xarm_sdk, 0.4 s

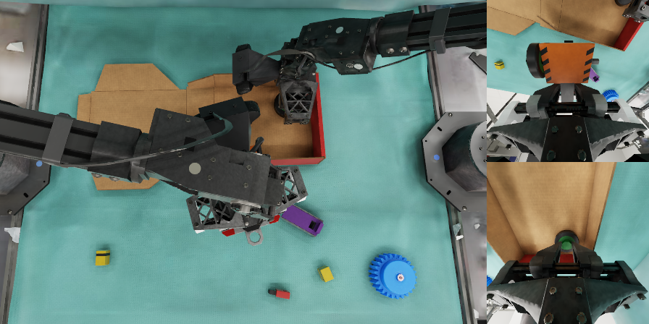R 132 -103 31, -1 0 -100, 100 1 -1, 22. L -98 -6 164, -2 0 -100, 28 -96 -1, 28. Camera -140 10 680, 21 -2 -98, -1 -100 2
right.set_servo_cartesian([132.2, -103.0, 31.0, -179.5, -0.2, 90.3])
right.set_gripper_position(279)
left.set_servo_cartesian([-97.8, -5.8, 163.9, -179.7, 1.2, 16.5])
left.set_gripper_position(356)

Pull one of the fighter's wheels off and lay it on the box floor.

right.set_servo_cartesian([133.0, -100.4, 33.9, -179.6, -0.6, 90.2])
right.set_gripper_position(472)
left.set_servo_cartesian([-97.7, -5.9, 163.9, -179.7, 1.2, 16.5])
left.set_gripper_position(0)
